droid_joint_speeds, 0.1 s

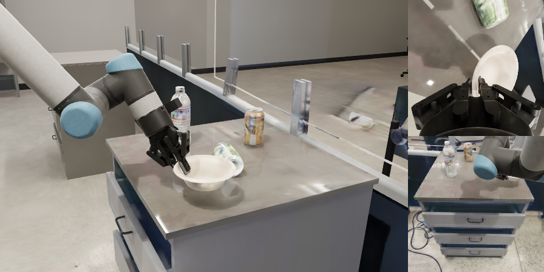R joints -203 -59 110 -170 -104 -67, 646 -189 75, 34 -40 -85, 55 -64 53, 9. Camera 296 -971 476, 44 83 -35, 89 -46 0

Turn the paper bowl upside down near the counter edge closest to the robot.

[0.00, -0.01, 0.01, 0.00, 0.00, 0.00, 0.89]
